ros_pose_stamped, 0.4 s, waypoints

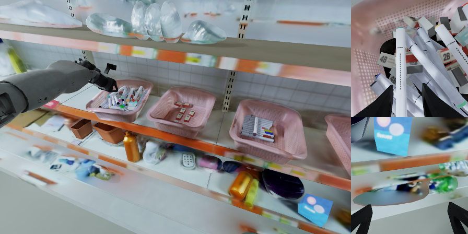R 600 -278 -201, 79 -8 -61, 1 -99 14, 89. L 618 835 106, 65 12 -75, 11 -99 -7, 34. Base. Head 33 36. Camera 112 80 546, 66 46 -59, 57 -82 1
right_pose: {position: {x: 0.6000, y: -0.2775, z: -0.2006}, orientation: {x: 0.898, y: 0.037, z: 0.435, w: 0.060}}
right_gripper: {position: 0.0894}
left_pose: {position: {x: 0.6185, y: 0.8348, z: 0.1059}, orientation: {x: -0.934, y: -0.037, z: -0.351, w: 0.050}}
left_gripper: {position: 0.0336}
base: {forward: 0.0000, left: 0.0000, turn_left: 0.000}
head: {pan: 0.578, tilt: 0.628}

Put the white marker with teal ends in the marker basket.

right_pose: {position: {x: 0.6000, y: -0.2777, z: -0.2006}, orientation: {x: 0.898, y: 0.036, z: 0.435, w: 0.060}}
right_gripper: {position: 0.0892}
left_pose: {position: {x: 0.6157, y: 0.8387, z: 0.1054}, orientation: {x: -0.934, y: -0.040, z: -0.351, w: 0.053}}
left_gripper: {position: 0.0345}
base: {forward: 0.0000, left: 0.0000, turn_left: -0.001}
head: {pan: 0.575, tilt: 0.628}
